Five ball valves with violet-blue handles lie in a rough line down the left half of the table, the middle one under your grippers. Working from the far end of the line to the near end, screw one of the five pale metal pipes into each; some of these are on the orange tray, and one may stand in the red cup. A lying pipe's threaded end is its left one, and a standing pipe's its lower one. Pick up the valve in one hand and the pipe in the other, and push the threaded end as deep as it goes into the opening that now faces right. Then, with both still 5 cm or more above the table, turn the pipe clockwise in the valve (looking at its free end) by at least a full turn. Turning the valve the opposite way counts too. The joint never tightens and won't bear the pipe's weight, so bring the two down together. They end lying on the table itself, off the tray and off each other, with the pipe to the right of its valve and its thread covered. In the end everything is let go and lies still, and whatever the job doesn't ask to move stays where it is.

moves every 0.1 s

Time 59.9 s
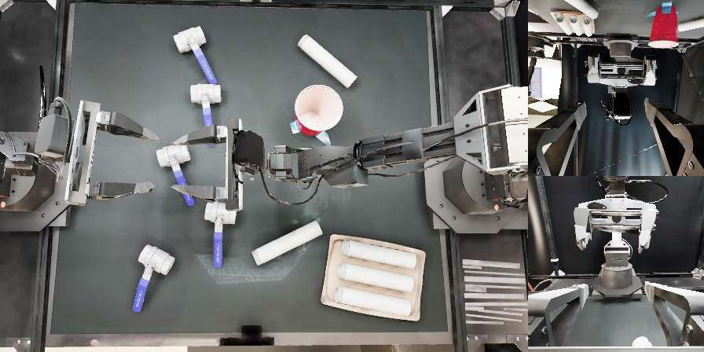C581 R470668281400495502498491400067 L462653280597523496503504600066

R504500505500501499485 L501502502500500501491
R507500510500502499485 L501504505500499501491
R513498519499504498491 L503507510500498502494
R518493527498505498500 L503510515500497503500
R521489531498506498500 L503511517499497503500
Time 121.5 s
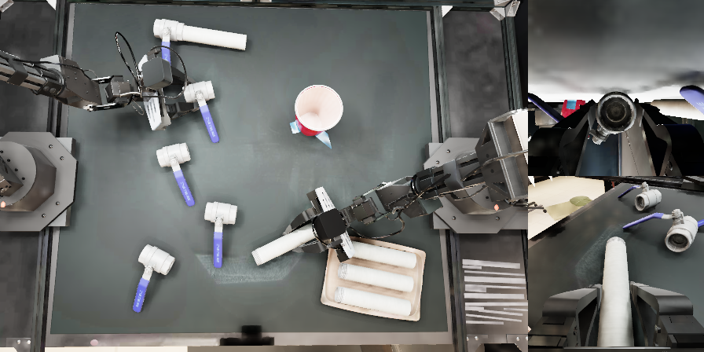C581 R520713250418544464538496408032 L471711329584548524473500596042

R500499500500500500468 L500499500500500500460
R500499500500500500468 L500499500500500500460
R500497500 L500496500
R499494500 L500493500501500499490
R500488500 L500488500
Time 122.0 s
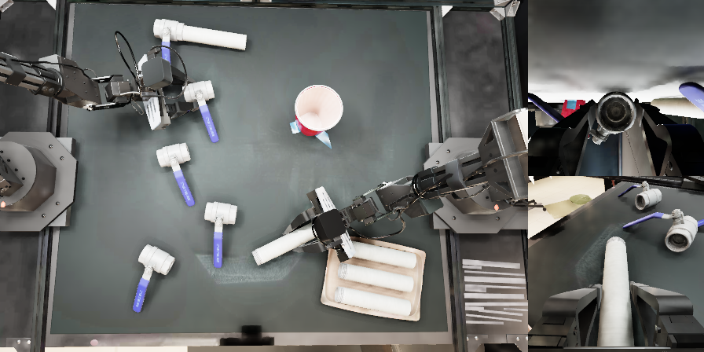C581 R520712250418545464538496408032 L470710329584548524474499596042

R501483500 L500483500
R500474500 L500477499499500500490
R500468499 L500471500
R500476499 L500478501
R500487500 L502488501
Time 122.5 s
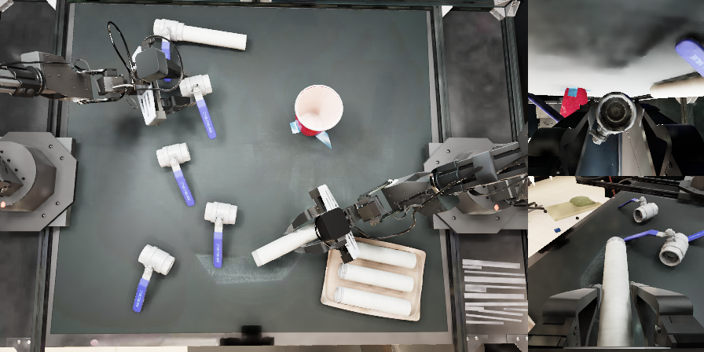C581 R520704250418545464538496408032 L470702329584549523473500596042

R500495500 L503495501
R500496500 L503496501
R499495500 L503495502
R499496500 L503495502
R500497500 L503496502
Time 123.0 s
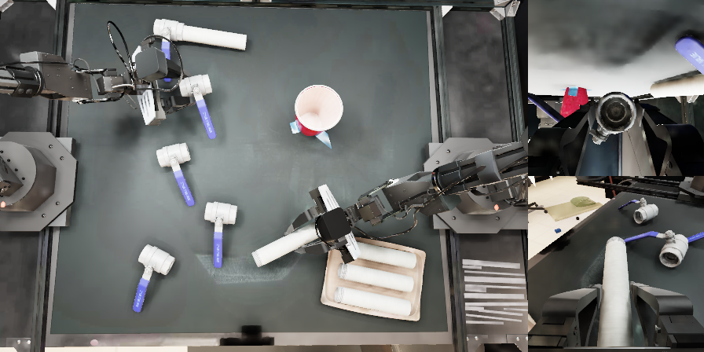C581 R520703250418545464539496408032 L470701329584549523474500596042

R500498500 L502497502
L502498501
L502498501
L501499501
hold
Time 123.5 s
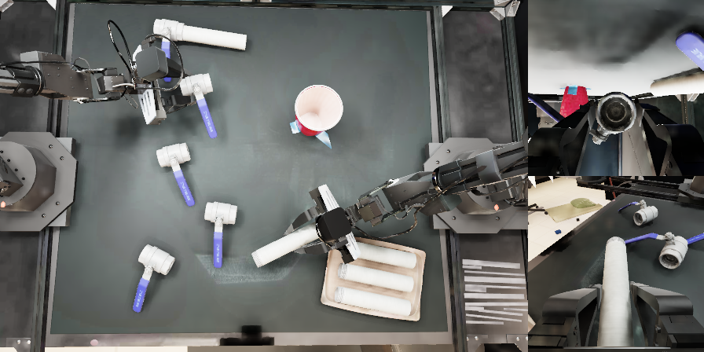C581 R520702250418544464539496408032 L470701329584549523474500596042

hold
hold
hold
R498495505502499503490 L503496496498498497490
R496491509505498506490 L506491492495497495490
R492484518510497511490 L509484483490496491490
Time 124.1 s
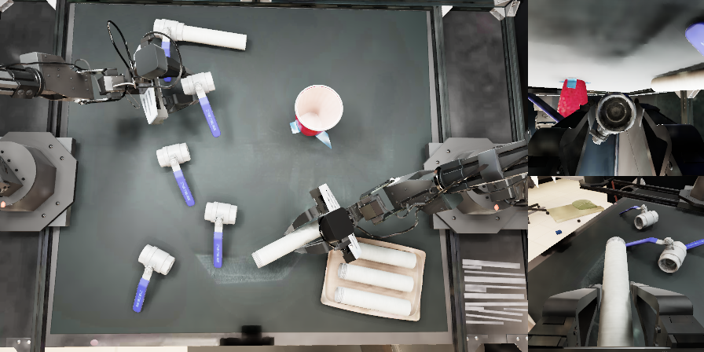C581 R519700250417542463541501409032 L472698328586545524471505596042

R490479526513497515490 L511480477487495488490
R490476529514497516490 L510479474485494487490
R491475529514497517490 L509480473485494487490
R492474527515497516490 L507479475484494487490
R492474526515497516490 L506479476484495487490
